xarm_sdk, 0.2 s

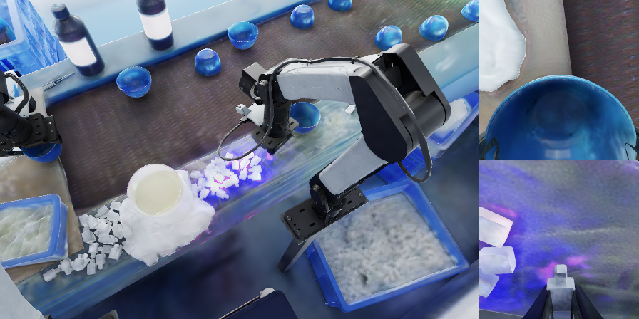R 193 -282 32, -4 -1 -100, 26 -96 0, 16. L 484 228 55, 22 -4 -98, -16 -99 0, 85. Camera -121 -4 712, 42 -24 -87, -50 -87 0
right.set_servo_cartesian([192.7, -281.6, 31.5, -179.8, 2.3, 15.2])
right.set_gripper_position(136)
left.set_servo_cartesian([483.7, 228.4, 55.1, 179.8, -12.6, -9.4])
left.set_gripper_position(732)

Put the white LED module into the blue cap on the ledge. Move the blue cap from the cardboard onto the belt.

right.set_servo_cartesian([205.3, -306.1, 99.5, -179.9, 0.6, 7.3])
right.set_gripper_position(72)
left.set_servo_cartesian([461.7, 160.2, 76.2, 180.0, -14.1, -17.7])
left.set_gripper_position(694)
